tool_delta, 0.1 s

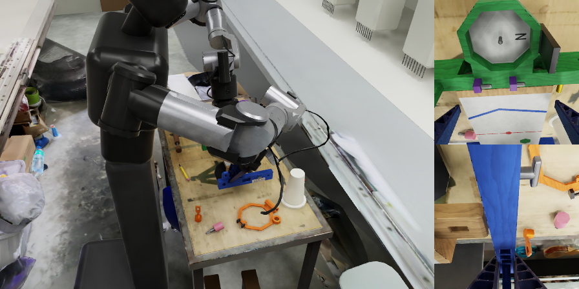R 37 803 854, -48 86 -17, 28 -3 -96, 16. L 39 797 1041, 8 96 -27, 96 0 27, 102. Camera 905, 0 62 79, 100 0 0

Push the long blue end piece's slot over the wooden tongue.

R500500500500500500484 L500499509501500499501
